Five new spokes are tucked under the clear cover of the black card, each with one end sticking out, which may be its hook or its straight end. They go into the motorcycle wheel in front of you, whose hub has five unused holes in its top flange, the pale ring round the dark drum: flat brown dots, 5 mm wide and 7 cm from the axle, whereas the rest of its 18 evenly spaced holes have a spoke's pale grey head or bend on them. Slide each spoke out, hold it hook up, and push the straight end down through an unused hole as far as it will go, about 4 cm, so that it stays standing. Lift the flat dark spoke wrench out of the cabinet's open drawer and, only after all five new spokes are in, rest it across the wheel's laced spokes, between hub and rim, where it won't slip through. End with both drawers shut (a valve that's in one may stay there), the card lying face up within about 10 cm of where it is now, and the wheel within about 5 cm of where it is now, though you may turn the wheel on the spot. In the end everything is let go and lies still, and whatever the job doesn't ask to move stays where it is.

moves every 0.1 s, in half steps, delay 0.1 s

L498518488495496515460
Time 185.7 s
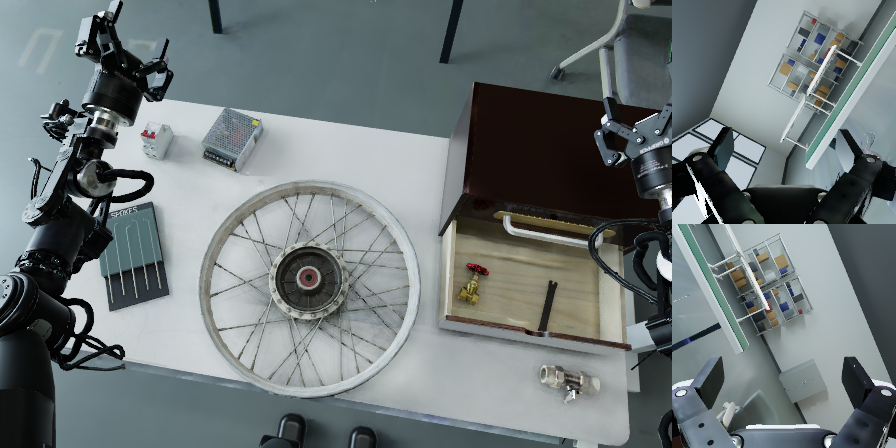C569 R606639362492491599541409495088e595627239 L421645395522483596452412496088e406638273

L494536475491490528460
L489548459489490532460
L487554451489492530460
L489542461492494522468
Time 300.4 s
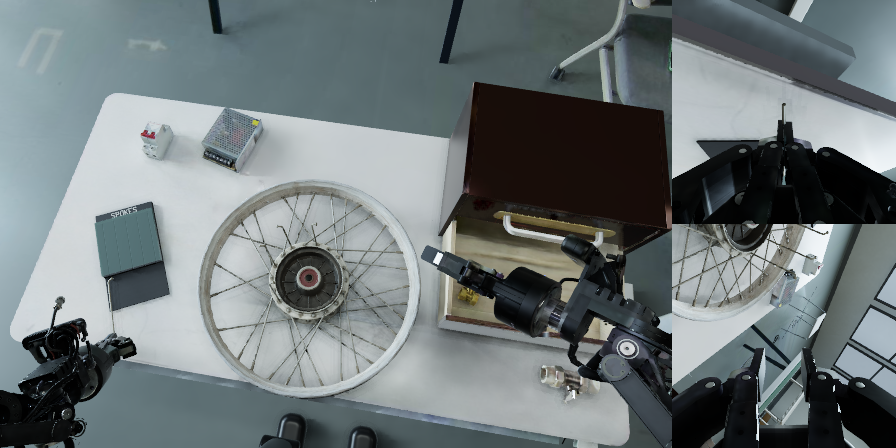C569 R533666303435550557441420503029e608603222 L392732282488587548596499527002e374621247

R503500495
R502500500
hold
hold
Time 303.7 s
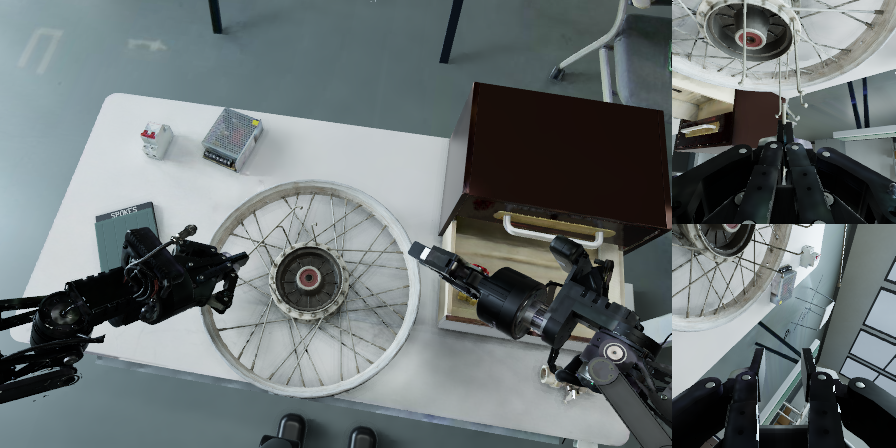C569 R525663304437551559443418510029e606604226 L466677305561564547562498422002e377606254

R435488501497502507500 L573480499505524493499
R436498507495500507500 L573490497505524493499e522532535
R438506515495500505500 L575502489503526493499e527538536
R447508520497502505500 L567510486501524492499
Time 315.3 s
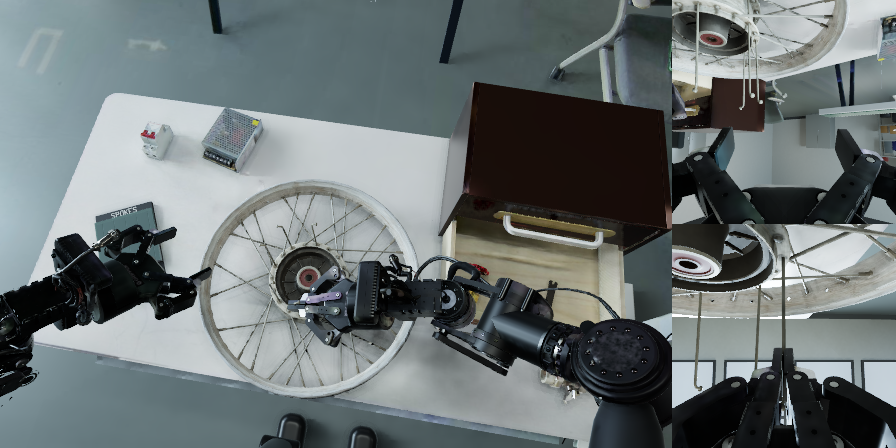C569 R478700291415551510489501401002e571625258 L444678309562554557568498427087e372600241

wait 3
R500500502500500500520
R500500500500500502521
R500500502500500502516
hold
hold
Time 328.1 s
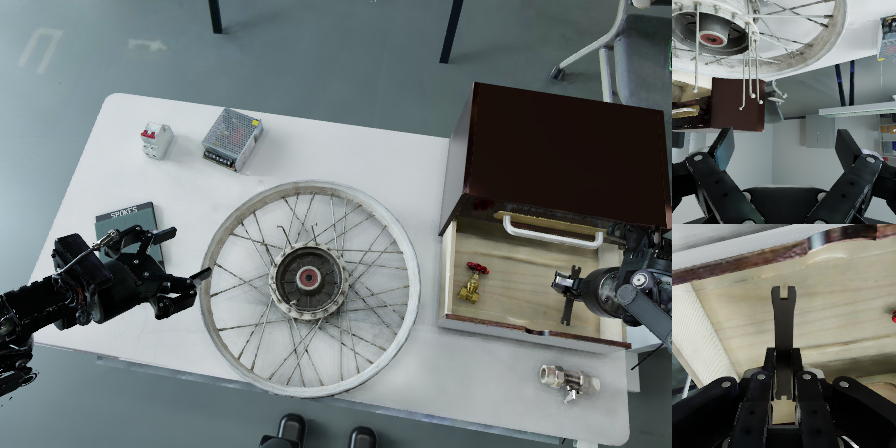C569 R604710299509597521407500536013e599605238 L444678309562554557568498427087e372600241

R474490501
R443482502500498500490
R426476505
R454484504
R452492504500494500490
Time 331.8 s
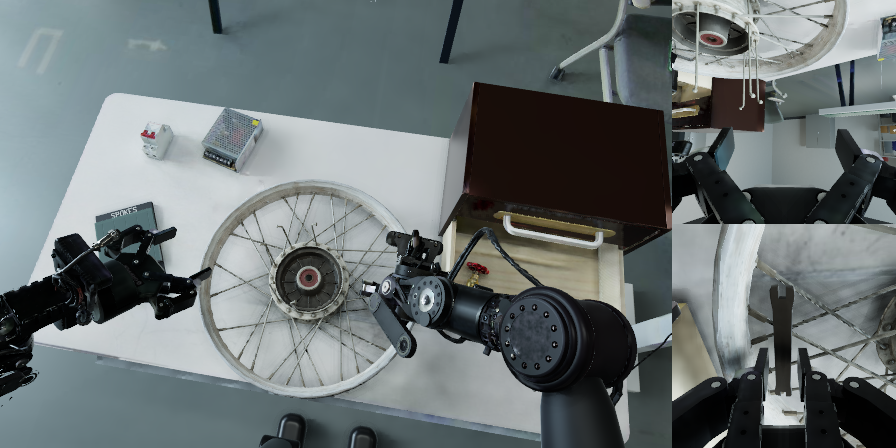C569 R527723301505598520402501522026e549608264 L444678309562554557568498427087e372600241

hold
hold
hold
R498490498
R500478500
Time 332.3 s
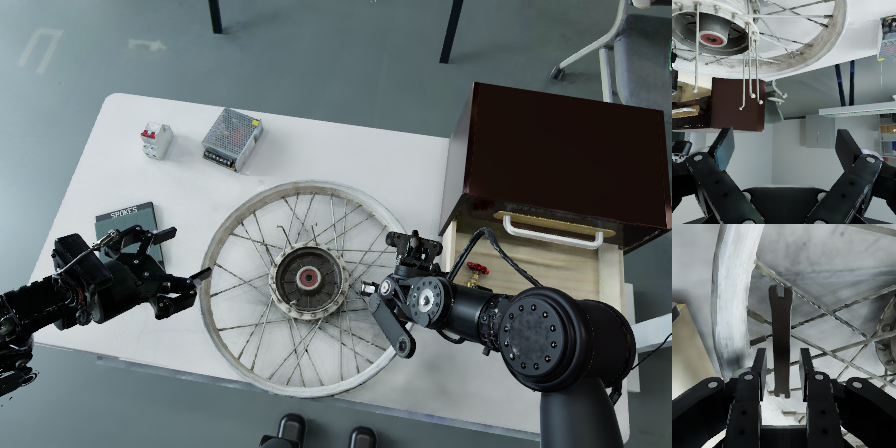C569 R526723300505598520402501522027e549607264 L444678309562554557568498427087e372600241

R501450504
R503430504
R501450506
R501482506
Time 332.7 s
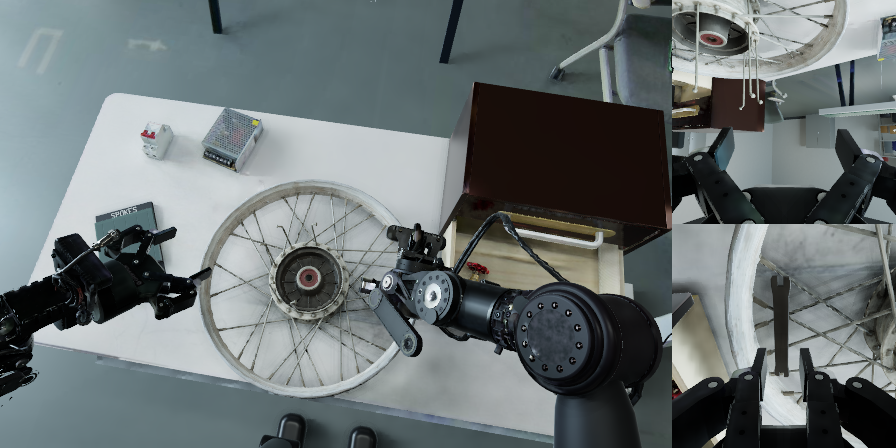C569 R526714301505598520402501522027e550601263 L444678309562554557568498427087e372600241

hold
hold
R529496491502496500474
R555492478506492499474
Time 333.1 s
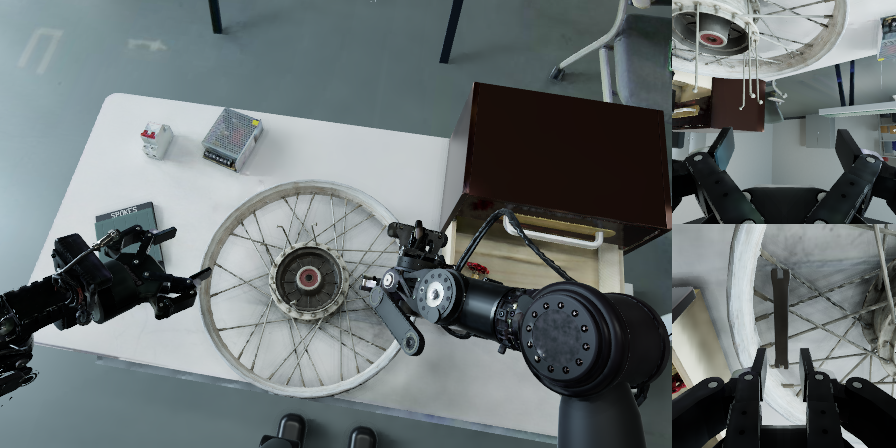C569 R527714300505598521402501520017e552599263 L444678309562554557568498427087e372600241

R567490476508492499484
R564488472508494499500
R566488470508494499500
R562488469508492499500
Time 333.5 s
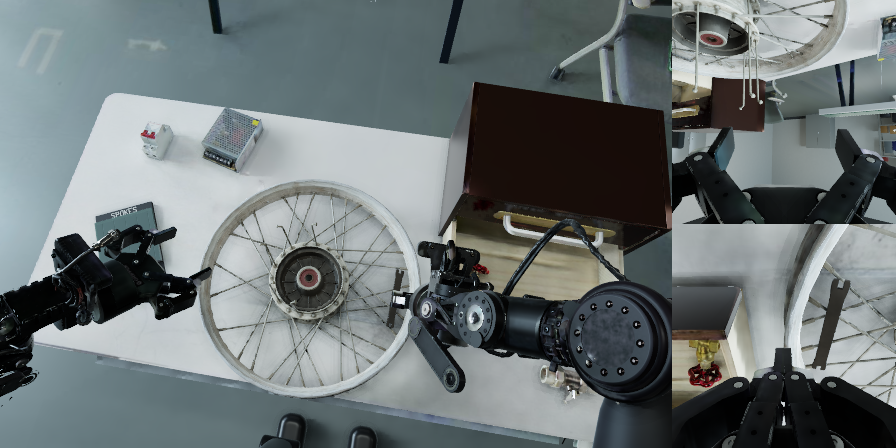C569 R541712294505596527401501515000e560594261 L444678309562554557568498427087e372600241

R562490469508492501500
R563490467508494501500
R563490467506494499500
R561490467506494499500
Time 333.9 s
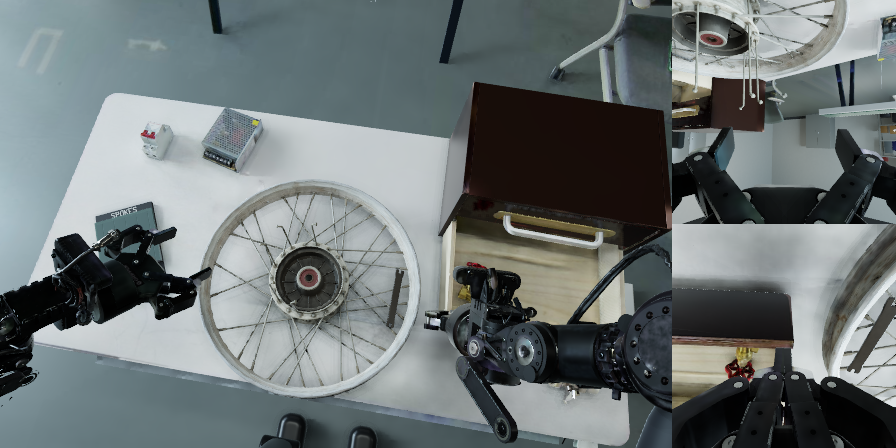C569 R553710287504595532400501508000e568590257 L444678309562554557568498427087e372600241

R563492467508494501500
R559492467508494501500
R559496467506494501500
R563498467506492501500
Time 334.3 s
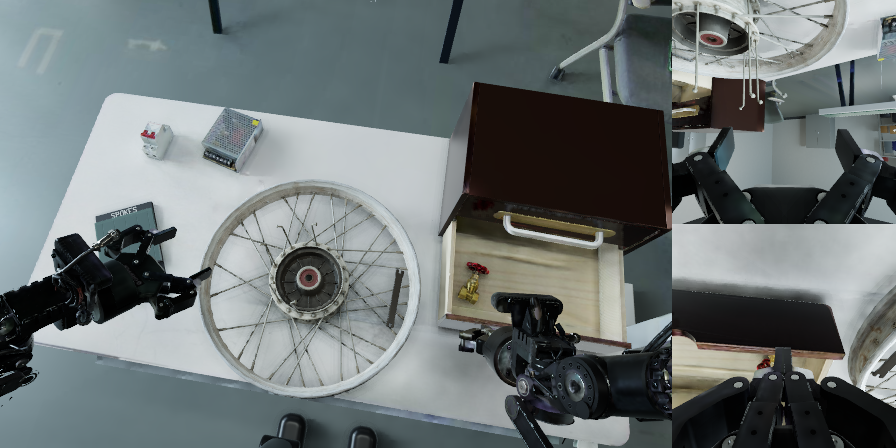C569 R565709281502593537400501502000e576588253 L444678309562554557568498427087e372600241

R563500467508494501500
R562510469508496501500
R564518470506494501500e557522468
R562520473506494501500e560524461
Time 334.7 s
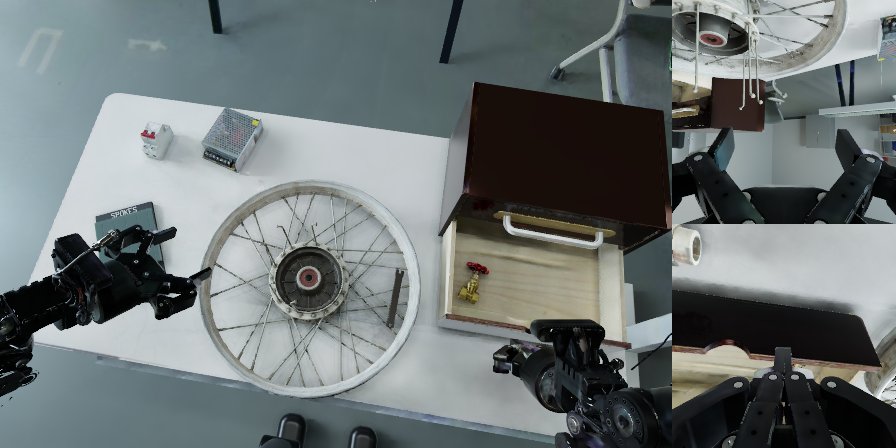C569 R577710276499590543400501495000e584591249 L444678309562554557568498427087e372600241

R556536486506496501500
R545554500508494501500
R535556504506494499500
R520550511e526550485
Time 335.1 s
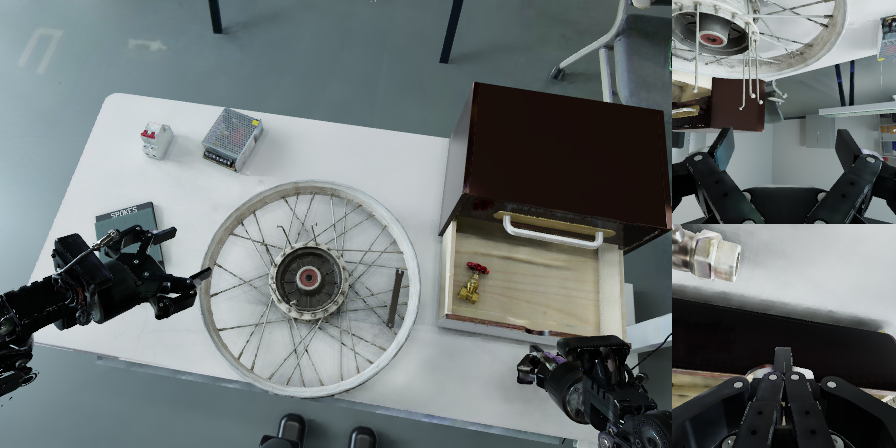C569 R587719275498588548400502492000e591599246 L444678309562554557568498427087e372600241

R506544525e522542486
R513524530
R511508530502502500500
R505500542506502501500
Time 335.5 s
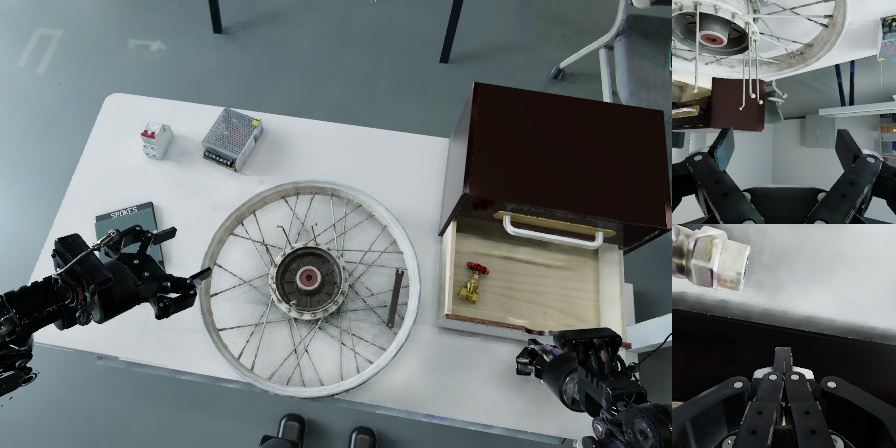C569 R588724281497588548400502492000e594606244 L444678309562554557568498427087e372600241

R506500548508504501500
R509498561511504502500
R509498572513506502500e504520497
R507498552510504500500e505516495
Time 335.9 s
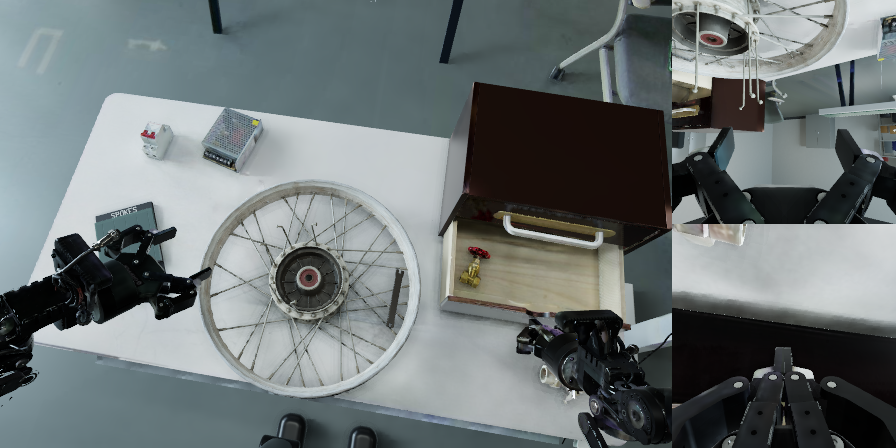C569 R589724292498584554400501496000e593608245 L444678309562554557568498427087e372600241

R511500549508506501500
R514502558510508500500
R507496552510504498500
R505498550508504499500
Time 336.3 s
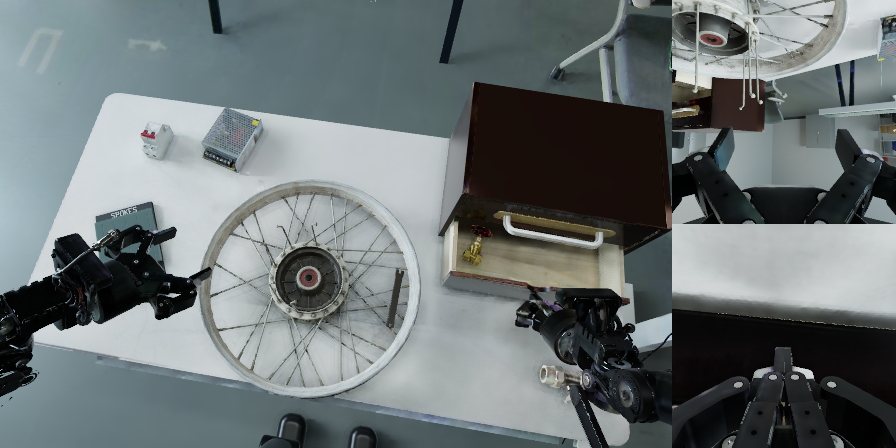C569 R592723302501581559400501500000e593612246 L444678309562554557568498427087e372600241

R509500563510506500500
R507498554510504500500
R504500546508502501500
R504502548508504501500
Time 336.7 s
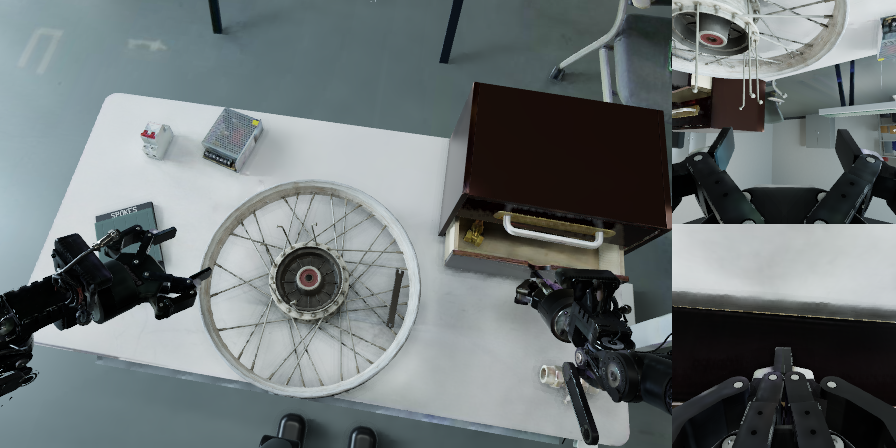C569 R594724312503577563400501504000e591616247 L444678309562554557568498427087e372600241

R505498552510504498500
R501500528
R500500522504502499500
R500500524504502501500
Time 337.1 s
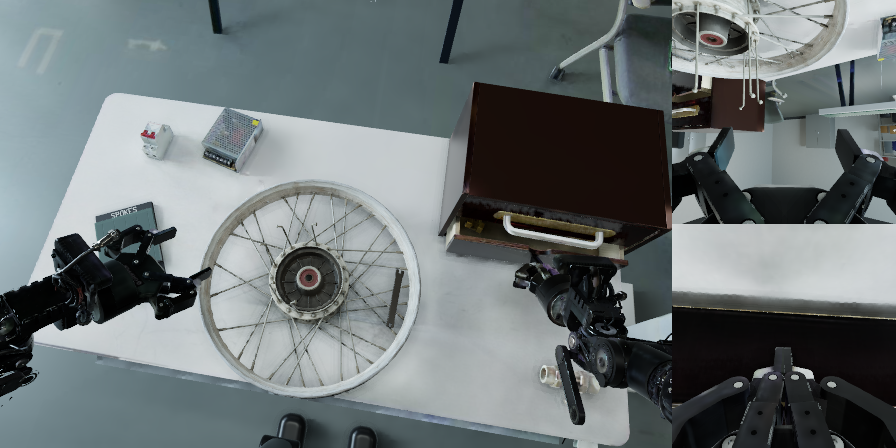C569 R595723319506574567400502507000e589619248 L444678309562554557568498427087e372600241

R501498528
R500500522504502499500
R499498518
R499500516504500501500
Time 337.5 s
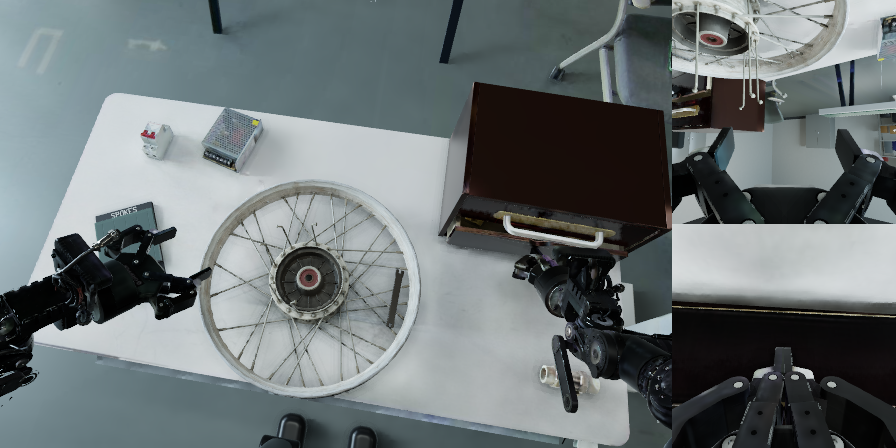C569 R595723324507573568400502508000e587621249 L444678309562554557568498427087e372600241

R501498518
R501500516504502499500
R500500514
R499500508
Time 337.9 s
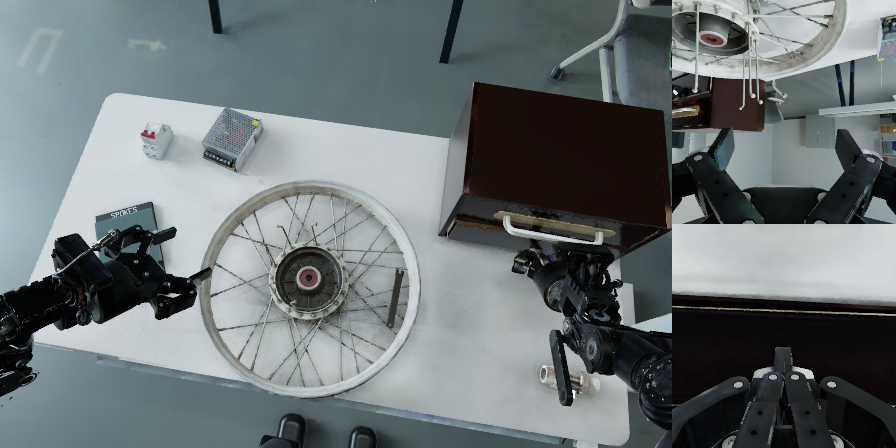C569 R596723326507571570400502509000e587623249 L444678309562554557568498427087e372600241

hold
hold
hold
R499498506
R500498512
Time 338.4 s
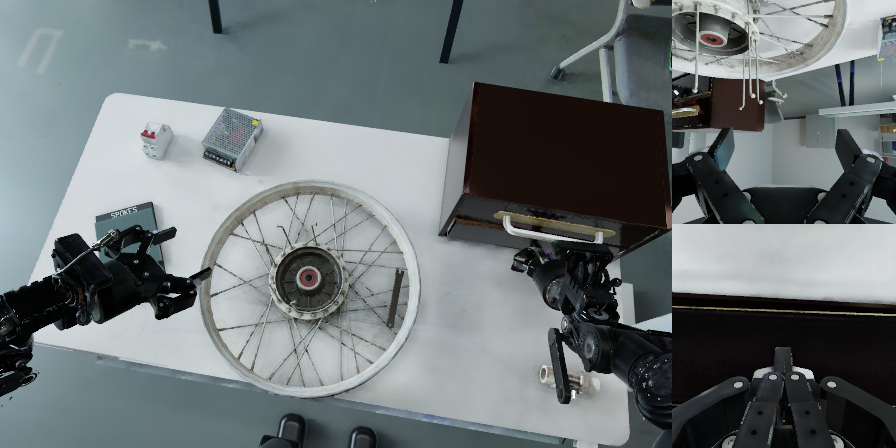C569 R596723327507571570400502509000e586624250 L444678309562554557568498427087e372600241

R500498514
R500500512
R500500510
R500500510
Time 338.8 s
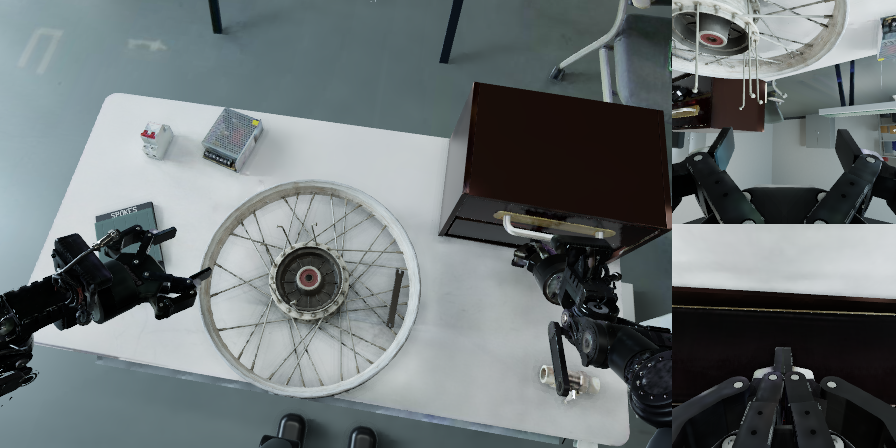C569 R596724329507572569400502509000e585625250 L444678309562554557568498427087e372600241

R500500500
R500500500500500500500
hold
hold
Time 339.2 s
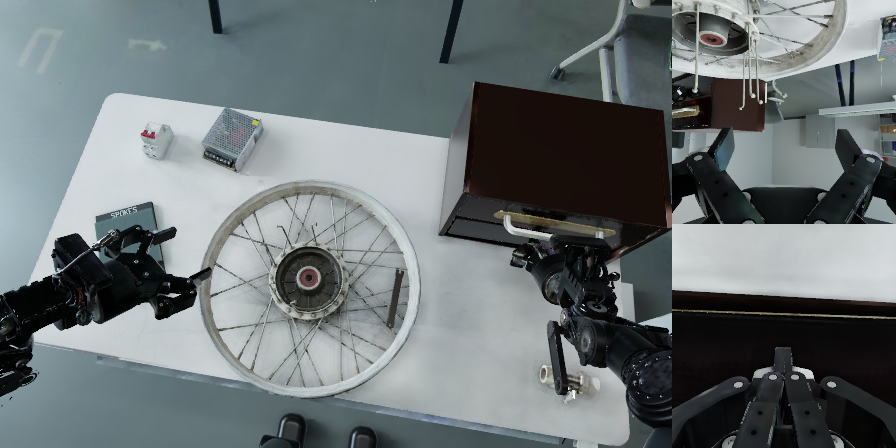C569 R596724329507572569400501509000e585625250 L444678309562554557568498427087e372600241

R496498476500500500540
R491496451500500500540
R494484434498500500540
R497472438500500500540
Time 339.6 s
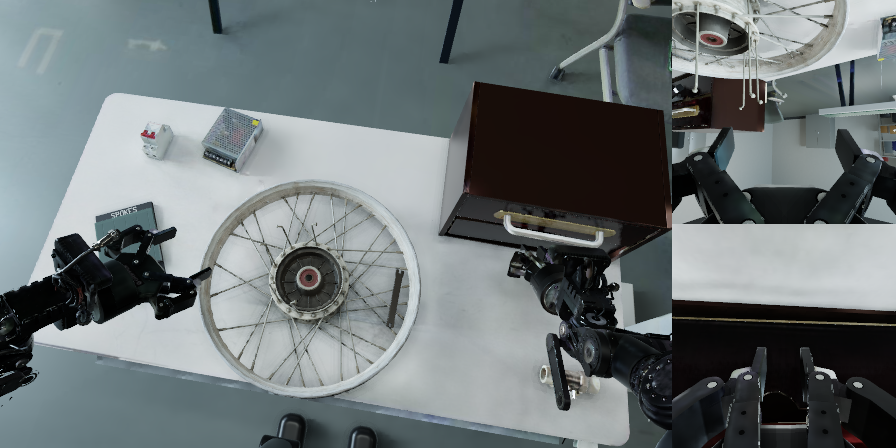C569 R594723321506572569400501508040e588621249 L444678309562554557568498427087e372600241

R499468447500502500540
R502482467500502498535
R501456469500500498519
R497428458500500500508
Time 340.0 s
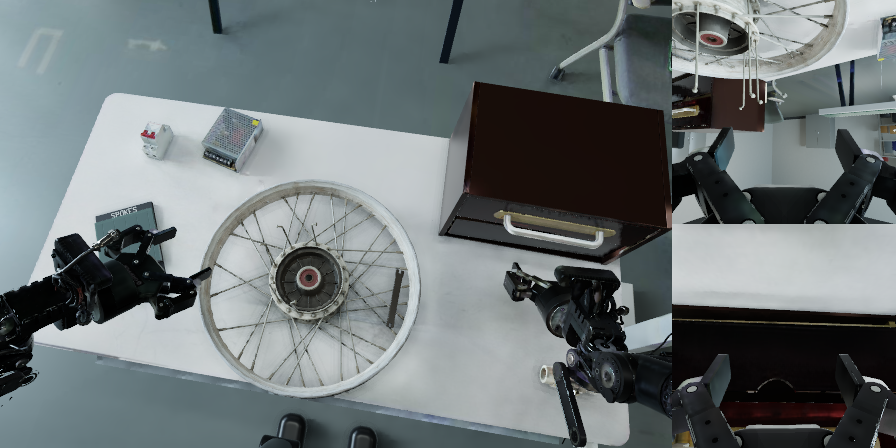C569 R593717313507572569400502508086e592613246 L444678309562554557568498427087e372600241

R502442475e527448471
R505478493e515484483
R506498497
R503502495
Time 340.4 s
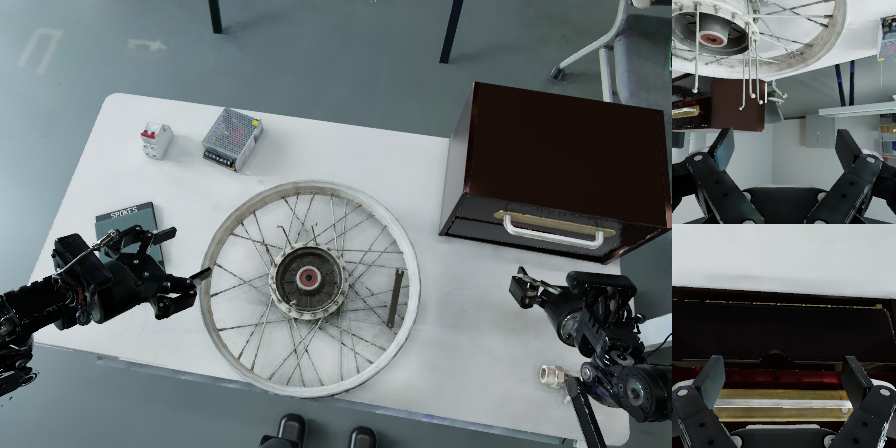C569 R593710310507571570400501509087e595606243 L444678309562554557568498427087e372600241

R503502495
R503502495
R501502496
R502502498
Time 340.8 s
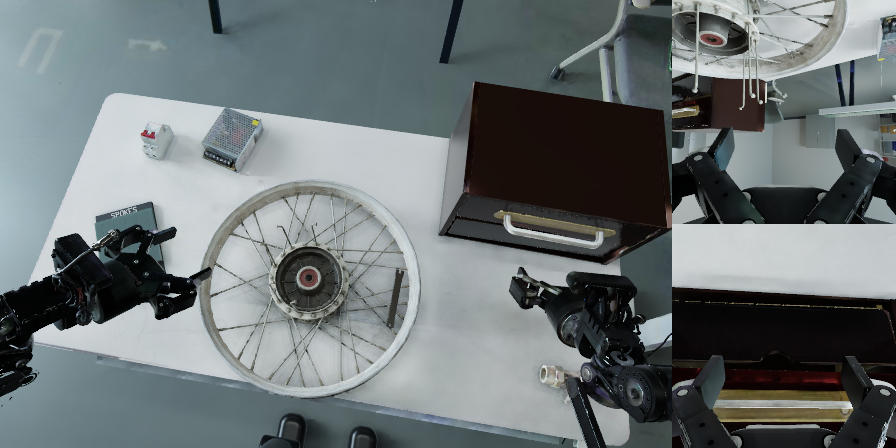C569 R593710310507571570400501509087e595606243 L444678309562554557568498427087e372600241

R504502497
R504502497
R501502496
R501502496
